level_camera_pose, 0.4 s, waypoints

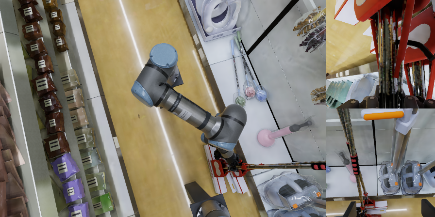R 598 577 -259, 44 89 12, 29 -1 -96, 88. L 502 1406 -139, 54 57 -62, 53 35 78, 27. Camera 1645, 0 98 19, 100 0 0
R650644185544589512529499404088 L626851215554557438553535578027

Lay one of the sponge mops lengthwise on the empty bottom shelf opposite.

L613846221554557438553535577000
